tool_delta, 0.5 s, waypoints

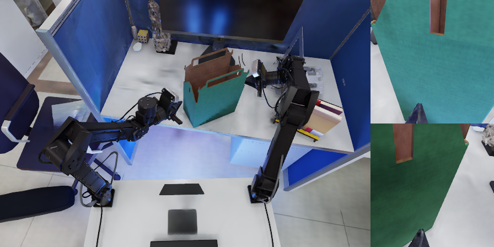R 268 709 632, -88 42 23, 19 -15 97, 0. L -15 712 511, 70 26 67, 69 0 -72, 0. Camera 858, 1 86 50, 100 -1 0

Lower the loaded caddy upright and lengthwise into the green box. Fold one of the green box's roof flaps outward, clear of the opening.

R507478438466466543540 L585527436489489506528
